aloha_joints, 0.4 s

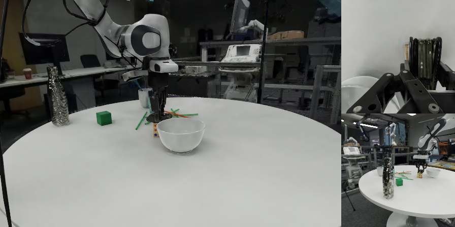R joints -9 35 5 -101 -2 136 63, 663 -53 73, 0 0 -100, 92 40 0, 42. Camera 58 -562 314, 77 58 -28, 60 -80 -3
[-0.153, 0.607, 0.085, -1.758, -0.035, 2.380, 1.102, 0.48]

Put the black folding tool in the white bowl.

[-0.204, 0.466, 0.082, -1.794, -0.015, 2.275, 1.040, 0.02]
